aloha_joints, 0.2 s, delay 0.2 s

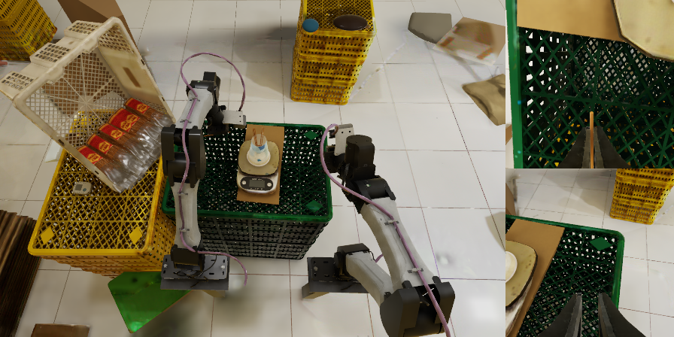R joints 9 54 42 -22 -1 0, 314 -178 221, 82 14 -56, 17 -99 -1, 11. L joints -4 130 113 -67 12 82, 466 162 86, 10 -21 -97, -99 -6 -8, 2. Camera -142 39 958, 46 2 -89, 2 -100 -1
[-0.071, 2.270, 1.978, -1.163, 0.204, 1.434, 0.02, 0.160, 0.946, 0.739, -0.390, -0.011, -0.001, 0.12]

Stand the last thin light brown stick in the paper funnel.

[-0.017, 1.918, 1.625, -0.866, 0.429, 1.188, 0.02, 0.160, 0.946, 0.739, -0.390, -0.011, -0.001, 0.13]
